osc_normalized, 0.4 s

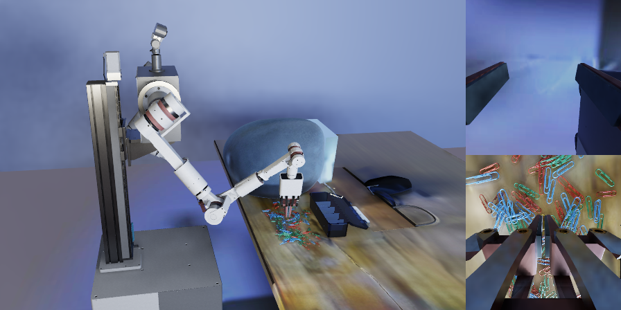R 533 -380 24, 5 27 -96, 99 -16 0, 3. L 284 431 -336, 30 0 -95, 1 -100 0, 78. Base. Camera 24 -1959 873, 17 92 -34, 98 -18 0

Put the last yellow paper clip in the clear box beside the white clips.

[0.003, 0.009, -0.036, 0.002, -0.004, -0.001, 0.90, 0.000, 0.000, 0.000, 0.000, 0.000, 0.000, -1.00, 0.000, 0.000, 0.000]
